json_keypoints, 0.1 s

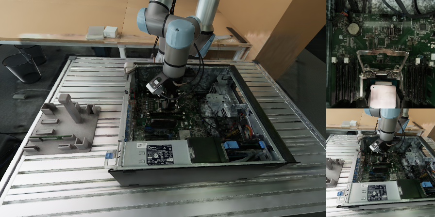R 334 -37 37, 0 -1 -100, 100 -2 0, 45. Camera 740 -135 511, -62 12 -77, 9 99 8
{"arm": {"points": [334.8, -36.7, 157.1, 302.0, -36.6, 37.2, 366.7, -38.2, 37.0]}}

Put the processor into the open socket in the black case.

{"arm": {"points": [331.9, -36.4, 157.1, 319.3, -36.8, 37.1, 344.0, -37.4, 37.1]}}
